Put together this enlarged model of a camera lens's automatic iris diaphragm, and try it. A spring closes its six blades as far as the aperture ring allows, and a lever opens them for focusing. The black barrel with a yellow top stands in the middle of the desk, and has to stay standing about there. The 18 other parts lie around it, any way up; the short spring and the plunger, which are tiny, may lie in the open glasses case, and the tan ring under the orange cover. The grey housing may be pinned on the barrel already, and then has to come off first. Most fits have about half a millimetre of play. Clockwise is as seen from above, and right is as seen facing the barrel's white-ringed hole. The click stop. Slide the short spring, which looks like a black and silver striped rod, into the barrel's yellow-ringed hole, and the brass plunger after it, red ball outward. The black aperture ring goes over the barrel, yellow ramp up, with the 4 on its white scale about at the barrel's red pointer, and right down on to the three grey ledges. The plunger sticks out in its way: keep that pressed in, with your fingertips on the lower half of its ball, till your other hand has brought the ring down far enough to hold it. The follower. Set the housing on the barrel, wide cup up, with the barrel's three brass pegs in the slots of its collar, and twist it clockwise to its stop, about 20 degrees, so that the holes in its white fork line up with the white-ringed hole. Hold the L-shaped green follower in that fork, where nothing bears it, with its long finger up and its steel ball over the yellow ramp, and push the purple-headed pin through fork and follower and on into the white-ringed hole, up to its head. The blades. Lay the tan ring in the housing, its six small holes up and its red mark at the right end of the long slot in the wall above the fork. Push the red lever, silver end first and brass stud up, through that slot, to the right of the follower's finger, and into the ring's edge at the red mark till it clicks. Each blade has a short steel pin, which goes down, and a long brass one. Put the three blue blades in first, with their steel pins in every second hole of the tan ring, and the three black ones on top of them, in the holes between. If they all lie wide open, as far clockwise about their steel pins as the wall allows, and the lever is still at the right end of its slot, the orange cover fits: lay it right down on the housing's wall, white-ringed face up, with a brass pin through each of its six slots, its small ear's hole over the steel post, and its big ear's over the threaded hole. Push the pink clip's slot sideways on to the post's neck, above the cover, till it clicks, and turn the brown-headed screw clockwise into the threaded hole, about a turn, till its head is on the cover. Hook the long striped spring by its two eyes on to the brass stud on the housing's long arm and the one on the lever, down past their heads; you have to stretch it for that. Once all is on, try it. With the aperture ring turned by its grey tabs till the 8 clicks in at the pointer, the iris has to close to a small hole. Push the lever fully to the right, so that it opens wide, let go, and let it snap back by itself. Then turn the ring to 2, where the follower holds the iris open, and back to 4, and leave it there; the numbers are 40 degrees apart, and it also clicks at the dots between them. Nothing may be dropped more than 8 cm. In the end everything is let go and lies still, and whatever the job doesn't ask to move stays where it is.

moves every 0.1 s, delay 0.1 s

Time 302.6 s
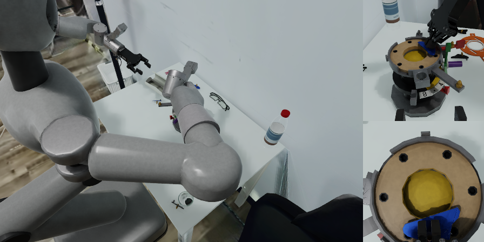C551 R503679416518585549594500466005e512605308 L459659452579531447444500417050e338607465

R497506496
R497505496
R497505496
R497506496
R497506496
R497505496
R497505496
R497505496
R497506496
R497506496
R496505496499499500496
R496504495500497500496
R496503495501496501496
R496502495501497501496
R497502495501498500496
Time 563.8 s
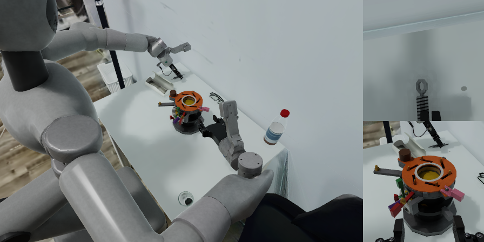C551 R520652374469531590594500533049e488606260 L497717509542587525551500414003e403627462

hold
L499497500
L500492500
L493491498
L487491496
L490495498
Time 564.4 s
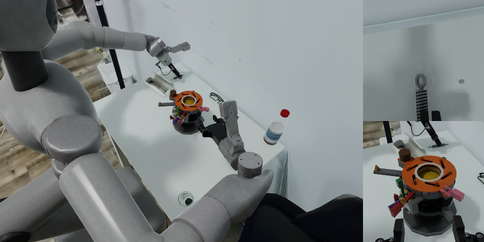C551 R520652374469531590594500533049e488606260 L494715508541588525551500414003e400626464

L492498497
L491500495
L489500496
L492499497
L496502499
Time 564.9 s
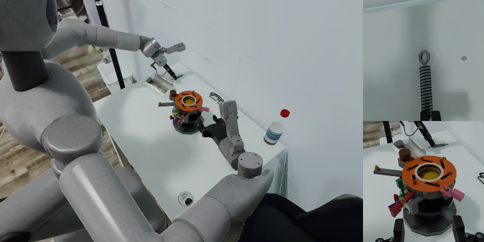C551 R520652374469531590594500533049e488606260 L489715505541588525551500414003e393626467

L499504500
L500504500
L501503500
L502502499
L502502499
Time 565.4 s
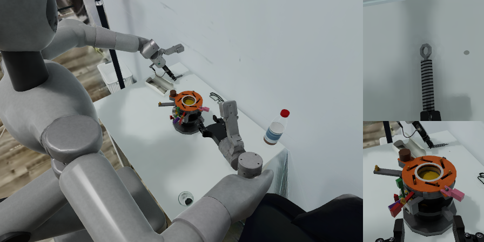C551 R520652374469531590594500533049e488606260 L488717505541588525552500414003e392626467

L502502500
L502503500
L501503500
hold
hold
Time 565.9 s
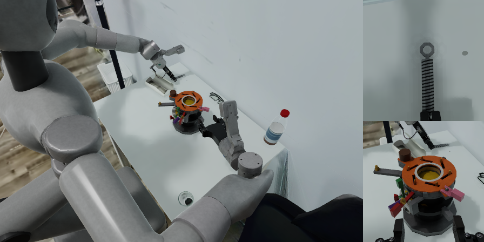C551 R520652374469531590594500533049e488606260 L488718505541588525552500414003e392627467

hold
hold
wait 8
L500496500
L500493500
L496491498500501499527
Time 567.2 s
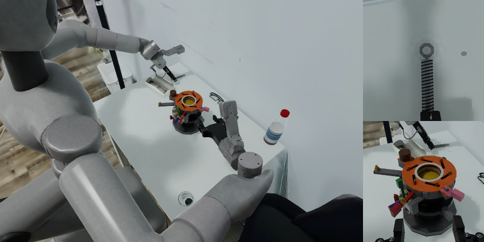C551 R520652374469531590594500533049e488606260 L489717504541588525551500414003e392626467

L493491497501502499527
L491492497501502499517
L492492496500502499500
L495495499
L498497501
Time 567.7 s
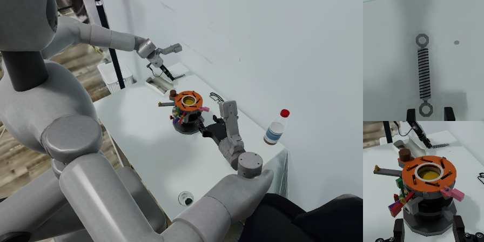C551 R520652374469531590594500533049e488606260 L485714502543587524548500412029e387625469

hold
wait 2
L501504502501500499500
L502507503502500498500
L501510501
L500509501500500499500
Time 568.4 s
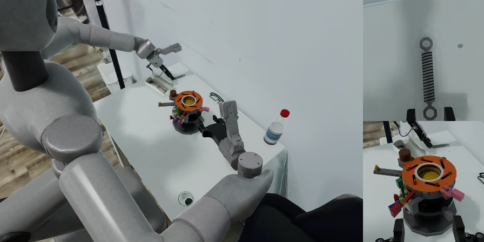C551 R520652374469531590594500533049e488606260 L486715504545586525548501412029e386625469

L500505500
L500506500500500500492
L502507501500500500492
L503507500500500500494
L502505499
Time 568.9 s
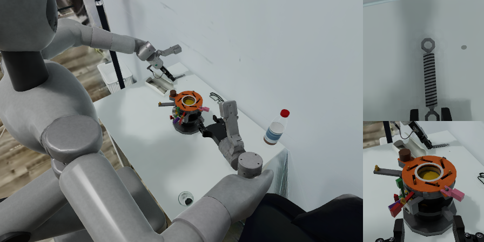C551 R520652374469531590594500533049e488606260 L487717505546585526548500413022e387626469

L501504499
L500503500
L500503499
L500502499
L500502499
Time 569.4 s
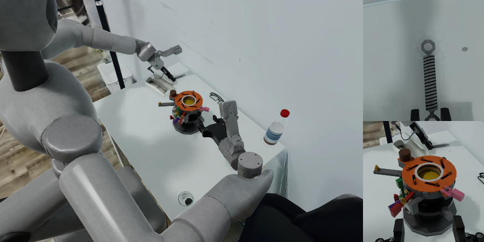C551 R520652374469531590594500533049e488606260 L487718505546585526549500413021e388627468

L499502499
L499502498
L500502498
hold
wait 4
L499500500500500500480
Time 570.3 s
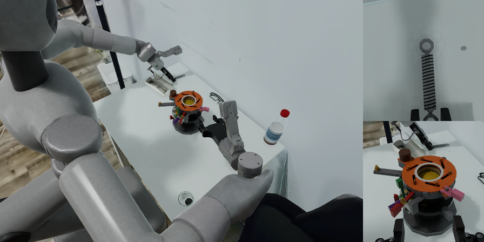C551 R520652374469531590594500533049e488606260 L487718504546585526548500412021e388627468

L499500500500500500480
L500500500500500500487
L500500501500500500487
L499500501500500500487
hold
hold
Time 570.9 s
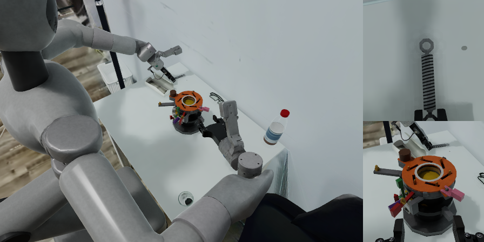C551 R520652374469531590594500533049e488606260 L487719505546585526548500413014e388627468

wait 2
L500491500
L500481500
L502465500
L503454498500501499490
L505448488500505499490
L504448480500507499490
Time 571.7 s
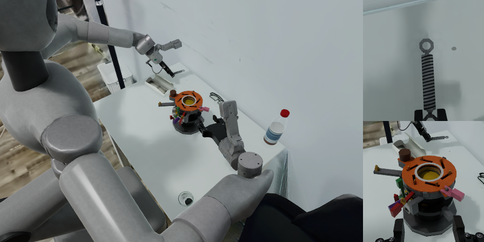C551 R520652374469531590594500533049e488606260 L486706502545586524546501411014e384621471

L505451470500510498490
L504455466501512498490
L503460460500513499490
L503462458500513499490
L503469462501512499490
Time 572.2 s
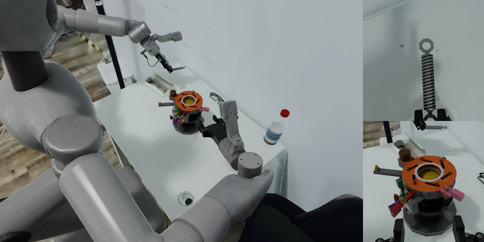C551 R520652374469531590594500533049e488606260 L486686484549586514527500404014e377613473

L503475468501511499490
L503478470500510499490
L503478469500510499490
L503480468500511499490
L503480468500511499490
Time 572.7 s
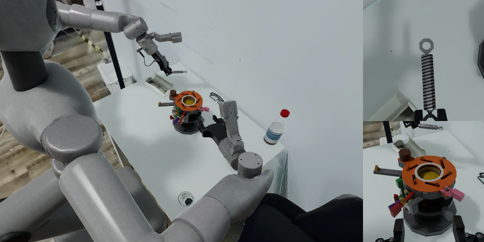C551 R520652374469531590594500533049e488606260 L486676467550587505508501400014e375609473

L502482467500510499490
L503483465500511498490
L503484464500512499490
L503486465500511499490e508485499
L503487464500511499490e509484499
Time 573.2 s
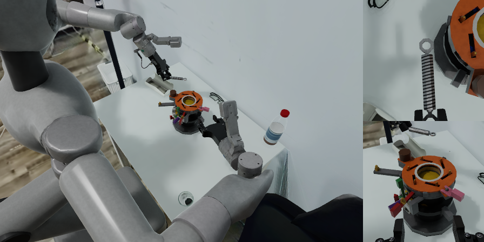C551 R520652374469531590594500533049e488606260 L485669449550586494488500401014e377606473

L500491466501512500490
L501493464501512500490
L500496463500512500490
L500497463500512500490
L500501464500511500490e516487497
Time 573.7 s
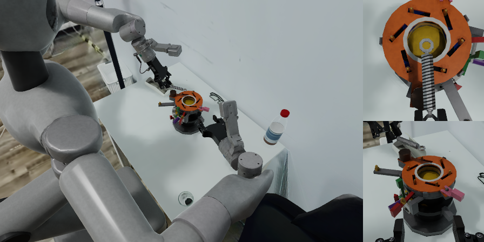C551 R520652374469531590594500533049e488606260 L485666431548586484468500405014e382601473

L501505464500511500490e518487496
L500508470501510500490
L500505480501507500490
L499510487500504500490
L500514491500503500490
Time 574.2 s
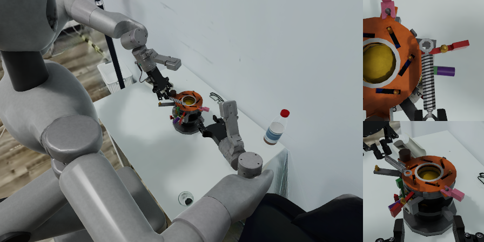C551 R520652374469531590594500533049e488606260 L485669417545586477453501412014e389599471

L499515491e508499498
L500511493500502501490e507497498
L501508497
L501507496500501500490
L500507497
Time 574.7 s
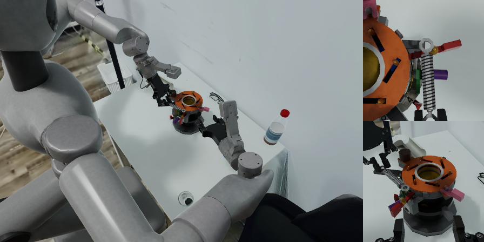C551 R520652374469531590594500533049e488606260 L485675414544586476450501413014e392599471

L498508497500501501490
L497510497
L496512497500501502490
L498508498
L501501499
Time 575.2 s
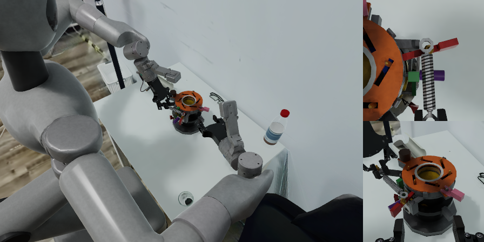C551 R520652374469531590594500533049e488606260 L485678412543587475449501414014e392601470

hold
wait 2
L500501500500501499490
L499503500499502498490
L498504500
L497504501499501498490
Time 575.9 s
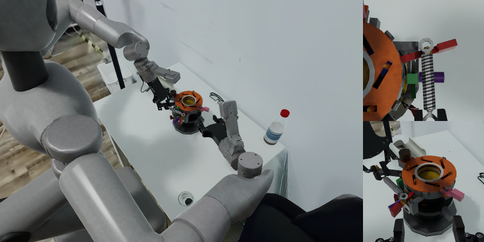C551 R520652374469531590594500533049e488606260 L485679412544586474447501415014e392601471

L498502500
L498502500
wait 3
L500501500
L500502500
L499502501499500501490
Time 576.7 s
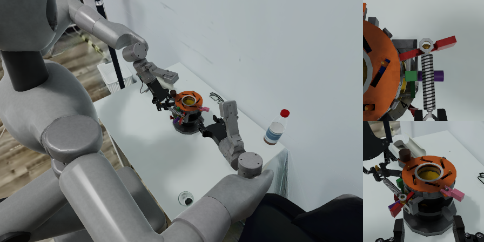C551 R520652374469531590594500533049e488606260 L484680412545585473447501415014e391602471

L499502501
L500502501
L500502501
L500502501
L500502501
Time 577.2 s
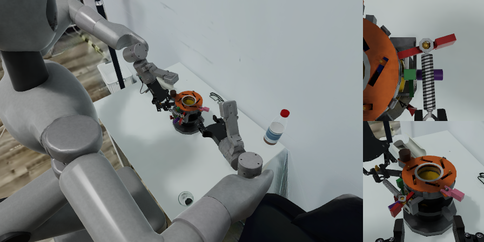C551 R520652374469531590594500533049e488606260 L484681412545585472446500416014e391602471

L500503501
L500503500
L500503500
hold
hold
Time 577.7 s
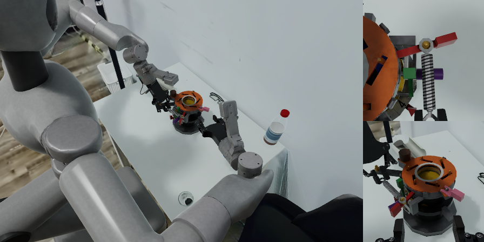C551 R520652374469531590594500533049e488606260 L484682412544585472446500416014e391603471

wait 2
L498498503502502502490
L495497506503504503490
L494496508504505504490
L493495509504506505490
L493495509504505505490
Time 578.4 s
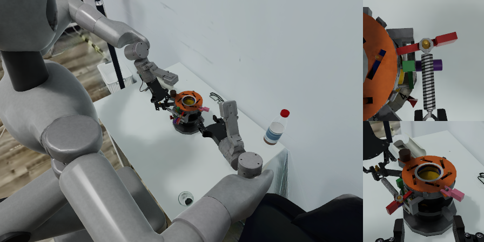C551 R520652374469531590594500533049e488606260 L482681414539588473441501419014e391600471

L494495509504504505490
L494496508504503504490
L494496508503502502490
L493498508501502501490
L493499507499501500490
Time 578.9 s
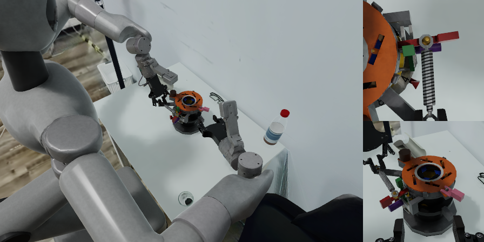C551 R520652374469531590594500533049e488606260 L479679418531592475436501423014e392595470

L494500506
L495500505499501499490
L495500506
L494499506
L496499504
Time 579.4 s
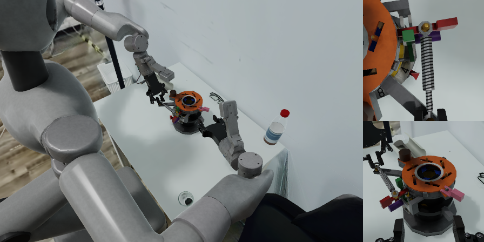C551 R520652374469531590594500533049e488606260 L477679421532591473435501424014e388595471

L498500502
hold
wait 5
L500500501499501499490
L499501500
L499501499498500499490
